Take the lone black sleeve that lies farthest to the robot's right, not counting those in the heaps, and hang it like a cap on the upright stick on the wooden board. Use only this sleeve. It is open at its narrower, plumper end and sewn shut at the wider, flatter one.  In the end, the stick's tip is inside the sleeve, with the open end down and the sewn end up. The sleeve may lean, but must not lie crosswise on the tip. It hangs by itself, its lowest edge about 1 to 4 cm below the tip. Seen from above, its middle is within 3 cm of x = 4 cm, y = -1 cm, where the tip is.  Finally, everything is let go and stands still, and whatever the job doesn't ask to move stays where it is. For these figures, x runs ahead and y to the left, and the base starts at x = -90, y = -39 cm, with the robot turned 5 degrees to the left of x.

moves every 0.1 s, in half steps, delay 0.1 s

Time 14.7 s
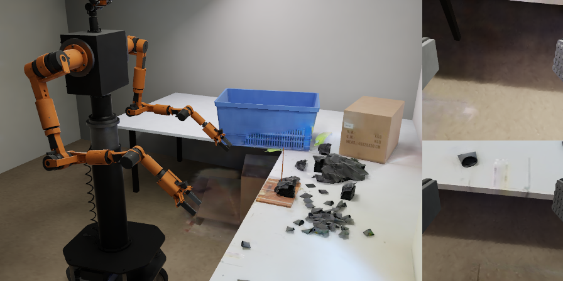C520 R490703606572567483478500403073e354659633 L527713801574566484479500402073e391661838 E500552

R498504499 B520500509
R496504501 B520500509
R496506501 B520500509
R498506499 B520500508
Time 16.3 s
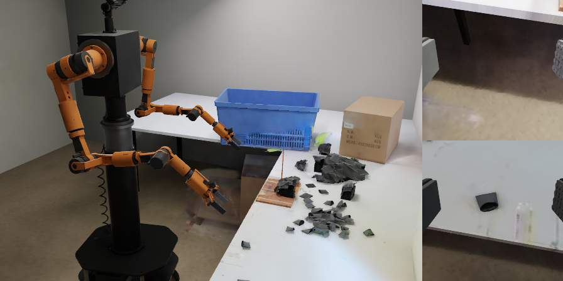C520 R519703610573567489485500401073e381659627 L542713807575566489485500401073e404661834 E500552

R498506498 B520500509
R496504501 B520500509
R496506501 B520500508
R498506498 B520500508
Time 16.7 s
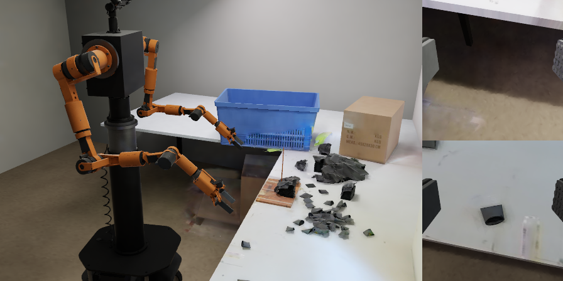C520 R525703611573567490486500401073e387659626 L545713809575566490487500401073e407661833 E500552

R498506498 B520500508
R496506499 B520500509
R496506501 B520500509
R496504501 B520500509
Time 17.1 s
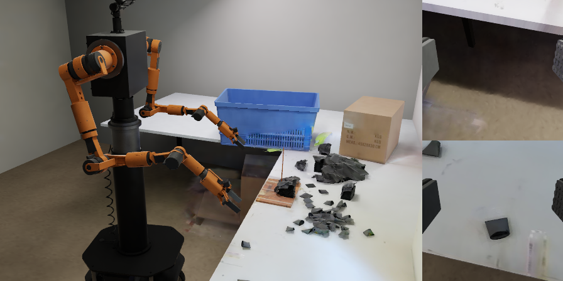C520 R532703612574567491488500401073e394659625 L548713810575566492489500401073e410661832 E500552

R496504499 B520500509
R498506498 B520500508
R498506500 B520500508
R496504501 B520500508
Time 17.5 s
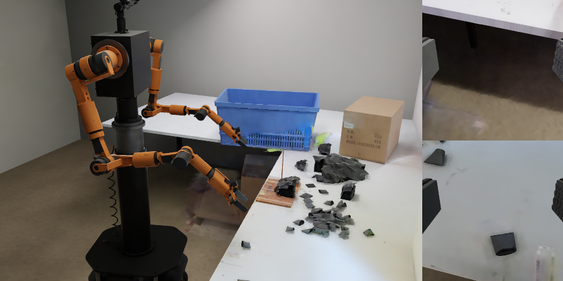C520 R539703614574567492490500401073e401659624 L552713812575566493491500400073e414661832 E500552

R496506499 B520500508
R498506498 B520500509
R498504500 B520500509
R496504500 B520500509
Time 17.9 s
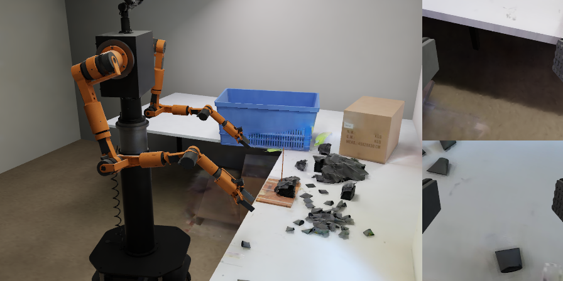C520 R545703615574567493491500400073e407659623 L555713814575566494492500400073e416661831 E500552

R496506498 B520500509
R498506498 B521500508
R498504500 B521500508
R496506500 B521500509
